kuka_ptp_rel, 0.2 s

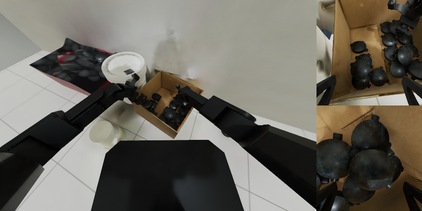R joints -38 12 53 -47 -27 -11 62, 642 -175 130, 24 -18 -95, 34 -90 25, 99. L joints 28 -40 -45 99 47 -6 -46, 567 139 322, 50 -51 -70, -72 -70 0, 99. Torso joints 329. Base. Camera 220 25 755, 51 1 -86, -1 -100 -1

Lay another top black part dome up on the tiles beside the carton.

R: PTP_REL {A1 -0.19, A2 -0.46, A3 0.13, A4 3.15, A5 0.00, A6 1.08, A7 -1.31}
R: GRIP(99.9)
L: GRIP(100.0)
